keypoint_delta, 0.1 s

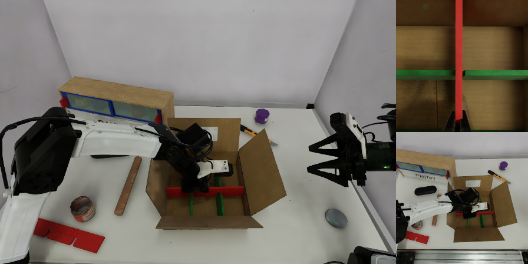R 268 404 365, -85 42 33, -36 0 -93, 63. L 34 620 430, 47 88 2, 2 1 -100, 5. Camera 678, 1 67 74, 100 -2 0

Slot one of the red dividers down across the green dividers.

R500500500501500504498500496 L500504500497502504497502493
